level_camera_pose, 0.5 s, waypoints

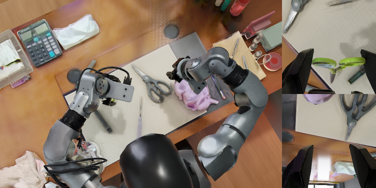R 108 814 245, -29 92 27, -70 -1 -71, 46. L -83 833 166, 29 96 2, -24 9 -97, 61. Camera 944, 0 98 19, 100 0 0
R527704311471592527430499429046 L479708292529596502476509403061

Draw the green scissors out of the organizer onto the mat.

L479707292529596504477511403020
